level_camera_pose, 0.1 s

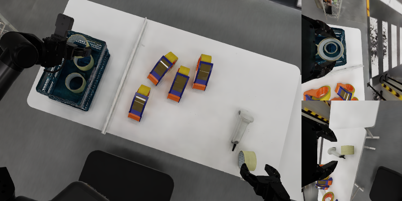R 435 1148 -50, 3 87 50, -100 0 6, 80. L -284 1095 442, 19 86 47, 92 1 -39, 85. Camera 1293, 1 98 19, 100 -1 0
R609787237503587550400500506080 L429774360519586547592501461085

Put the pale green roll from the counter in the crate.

L425786360519587546592500462043
